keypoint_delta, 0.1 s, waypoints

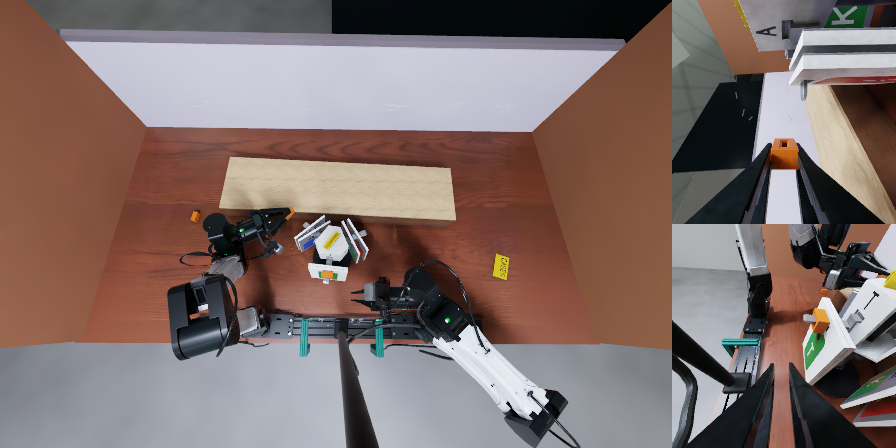R 66 739 55, -93 37 5, 3 -6 100, 16. L -135 710 284, 89 3 46, -6 100 4, 21. Camera 896, 1 94 34, 100 -1 0

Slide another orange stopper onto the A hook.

R500500500500500496500499505 L510516505502484497500514498
